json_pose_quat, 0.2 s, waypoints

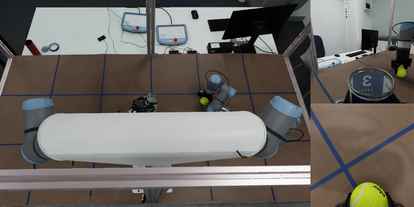R 526 -424 30, 0 -1 -100, -51 -86 1, 68. L 467 -14 172, 68 -70 -23, -72 -70 0, 73. Camera -243 4 1575, 44 -2 -90, -3 -100 1
{"right": {"position": [0.526, -0.424, 0.030], "rotation": [0.004, 0.964, -0.267, 0.001], "gripper": 0.068}, "left": {"position": [0.467, -0.014, 0.172], "rotation": [0.241, 0.722, -0.305, 0.572], "gripper": 0.073}}

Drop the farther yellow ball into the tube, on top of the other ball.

{"right": {"rotation": [0.003, 0.964, -0.267, 0.002], "gripper": 0.028}, "left": {"rotation": [0.241, 0.723, -0.305, 0.571], "gripper": 0.033}}
